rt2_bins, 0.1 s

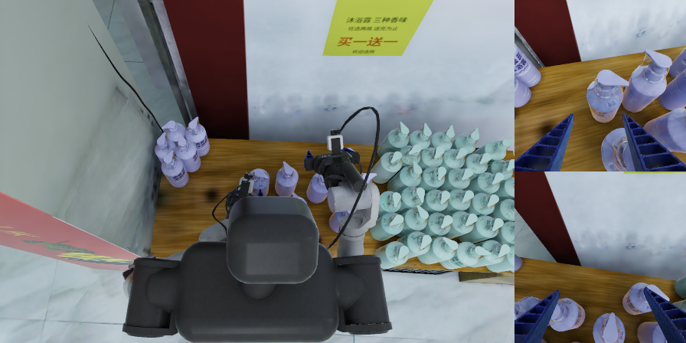R 438 -224 354, 79 12 -60, 15 -99 -1, 103. L 342 19 241, 77 -18 -62, -22 -97 0, 62. Camera -40 3 1474, 34 -1 -94, -1 -100 0

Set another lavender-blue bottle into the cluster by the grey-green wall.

0 128 128 128 128 128 128 0 127 126 128 128 128 125 100
